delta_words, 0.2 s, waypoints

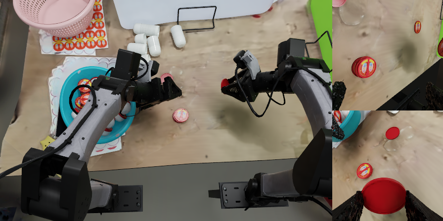R 188 671 312, -73 65 21, 54 36 76, 48. L 0 683 283, 68 71 17, 72 -70 0, 93. Camera 815, -1 94 33, 100 1 0

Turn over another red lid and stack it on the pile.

R left 38 up 36 near 6 tipaway 13 ccw 6 tipleft 11 close 11 L left 1 up 33 cw 2 tipright 17 open 1
